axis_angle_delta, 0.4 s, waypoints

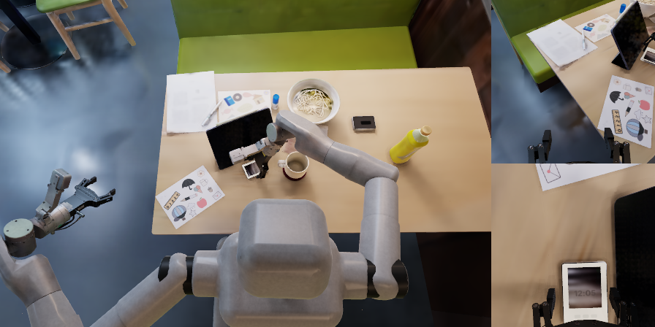R 406 45 31, -14 32 -94, 92 39 0, 70. L 259 523 236, 70 -42 -58, -51 -86 1, 70. Camera -23 58 1188, 36 2 -93, 1 -100 -2

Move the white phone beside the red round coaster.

right position: 0.6 0.1 -0.4; rotation: -0.70 -0.63 0.35 0.8
